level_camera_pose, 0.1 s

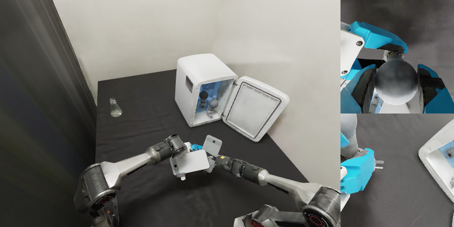R 136 796 460, -51 60 62, 42 -46 78, 40. L 110 735 431, 29 88 37, -95 32 -1, 57. Camera 869, 2 73 68, 100 -3 0
R534699365449560562542454578040 L527684358529588537405532499057

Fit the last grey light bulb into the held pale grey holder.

R533698365448558563543454578000 L528687359528588537405531498047
